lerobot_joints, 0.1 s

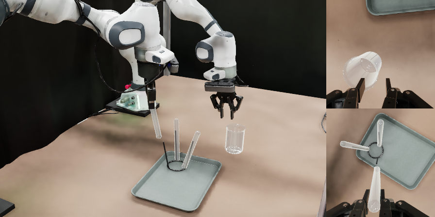R joints 22 11 32 -107 -1 121 17, 364 -20 299, -1 12 -99, 59 -80 -10, 20. L joints -36 12 14 -126 0 143 68, 541 322 157, 10 1 -99, -99 0 -10, 41. Camera 954 -1038 767, -43 82 -38, 88 47 0
{"right_j1.pos": 22.0, "right_j2.pos": 10.7, "right_j3.pos": 32.5, "right_j4.pos": -106.8, "right_j5.pos": -1.3, "right_j6.pos": 121.1, "right_j7.pos": 16.5, "right_grip.pos": 23, "left_j1.pos": -35.9, "left_j2.pos": 12.2, "left_j3.pos": 13.8, "left_j4.pos": -125.9, "left_j5.pos": 0.1, "left_j6.pos": 143.4, "left_j7.pos": 67.8, "left_grip.pos": 46}

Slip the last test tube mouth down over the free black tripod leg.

{"right_j1.pos": 22.5, "right_j2.pos": 13.5, "right_j3.pos": 32.3, "right_j4.pos": -104.0, "right_j5.pos": -2.9, "right_j6.pos": 120.7, "right_j7.pos": 17.4, "right_grip.pos": 0, "left_j1.pos": -35.4, "left_j2.pos": 16.3, "left_j3.pos": 13.2, "left_j4.pos": -126.3, "left_j5.pos": -1.4, "left_j6.pos": 148.1, "left_j7.pos": 68.7, "left_grip.pos": 46}
